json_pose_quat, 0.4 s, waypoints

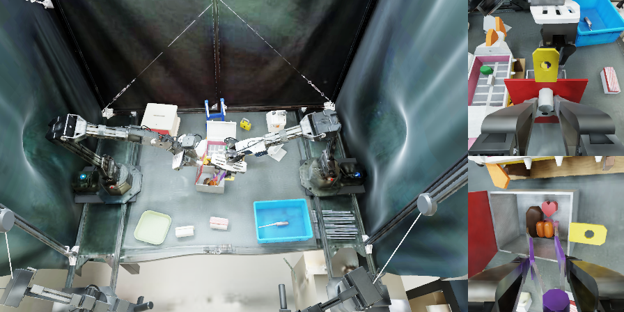R -29 0 124, 4 35 -94, -14 -93 -35, 34. L 3 94 183, -9 -72 -69, -99 13 0, 18. Camera -690 -14 1340, 53 -3 -85, -4 -100 1
{"right": {"position": [-0.029, 0.000, 0.124], "rotation": [0.178, -0.981, 0.071, -0.009], "gripper": 0.034}, "left": {"position": [0.003, 0.094, 0.183], "rotation": [0.296, 0.606, -0.691, 0.260], "gripper": 0.018}}

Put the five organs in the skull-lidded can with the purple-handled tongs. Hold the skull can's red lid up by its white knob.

{"right": {"position": [-0.030, -0.017, 0.163], "rotation": [0.176, -0.982, 0.071, -0.009], "gripper": 0.031}, "left": {"gripper": 0.014}}
